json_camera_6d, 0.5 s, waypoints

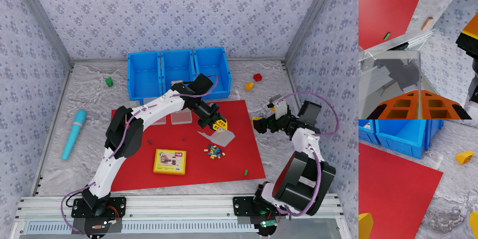R 341 -21 953, -45 -35 82, 85 -45 27, 93. L 169 32 894, 77 62 13, 63 -72 -30, 1. Camera 950, -1 -50 -86
{"right": {"position": [0.341, -0.021, 0.953], "rotation": [-0.277, -0.823, -0.496, 0.850, -0.450, 0.272], "gripper": 0.093}, "left": {"position": [0.169, 0.032, 0.894], "rotation": [0.092, -0.317, 0.944, 0.629, -0.716, -0.302], "gripper": 0.001}}

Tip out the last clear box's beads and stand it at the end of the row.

{"right": {"position": [0.341, -0.021, 0.953], "rotation": [-0.278, -0.822, -0.498, 0.850, -0.452, 0.270], "gripper": 0.094}, "left": {"position": [0.165, 0.035, 0.891], "rotation": [0.623, -0.779, 0.071, 0.172, 0.047, -0.984], "gripper": 0.000}}
